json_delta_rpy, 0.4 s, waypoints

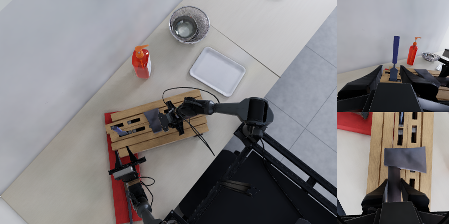R 322 -62 115, 18 33 -93, 88 -48 0, 33. L 384 176 207, 88 -48 -6, -48 -88 1, 45. Camera 201 88 1340, 13 -15 -98, -76 -65 0

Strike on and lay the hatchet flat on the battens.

{"right": {"position": {"x": 9.4, "y": 10.4, "z": 12.9}, "rotation": {"roll": 3.4, "pitch": -0.6, "yaw": -3.4}, "grip": 0.00}, "left": {"position": {"x": -0.2, "y": -0.6, "z": 0.0}, "rotation": {"roll": 0.0, "pitch": 0.1, "yaw": -0.4}, "grip": 0.46}}
